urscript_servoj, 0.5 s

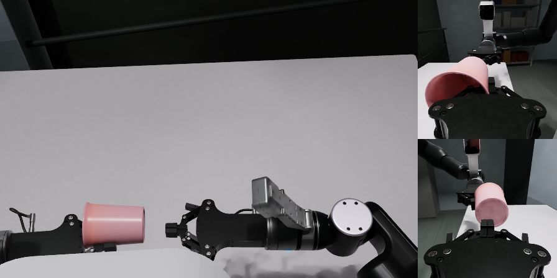R joints 1 37 -21 -107 34 -3 57, 311 -22 202, 9 100 0, 100 -9 0, 0. L joints -40 77 72 -110 -59 -23 -49, 297 70 205, 1 -100 -5, -100 -1 -3, 3. Camera -4 -48 918, 55 -5 -83, -9 -100 0
servoj([0.0132, 0.6423, -0.3721, -1.8662, 0.5896, -0.0532, 0.9992]) # right
rq_move(255) # right
servoj([-0.7050, 1.3402, 1.2620, -1.9229, -1.0373, -0.4030, -0.8530]) # left
rq_move(244) # left

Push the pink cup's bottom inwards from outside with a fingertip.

servoj([0.0661, 0.6052, -0.4153, -1.8517, 0.5677, -0.0208, 0.9967]) # right
servoj([-0.6743, 1.3279, 1.2760, -1.9015, -1.0673, -0.4560, -0.8629]) # left
rq_move(255) # left
